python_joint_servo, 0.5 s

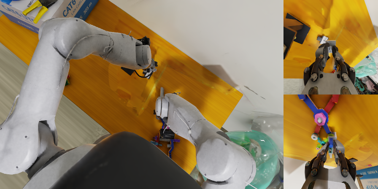R joints 16 -104 -57 -77 -120 -21 -31, 360 33 61, 0 3 -100, -60 80 2, 13. L joints -20 -68 62 -81 -106 19 1, 512 226 104, 33 -7 -94, 60 -75 27, 8. Camera 182 20 1039, 19 16 -97, 63 -78 0
right.servo_j([0.286, -1.816, -1.002, -1.335, -2.088, -0.360, -0.541])
right.gripper.move(0.013)
left.servo_j([-0.356, -1.182, 1.082, -1.418, -1.843, 0.331, 0.015])
left.gripper.move(0.008)

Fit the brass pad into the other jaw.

right.servo_j([0.266, -1.785, -0.962, -1.339, -2.141, -0.391, -0.559])
right.gripper.move(0.000)
left.servo_j([-0.513, -0.875, 1.069, -1.808, -1.748, 0.135, 0.140])
left.gripper.move(0.000)
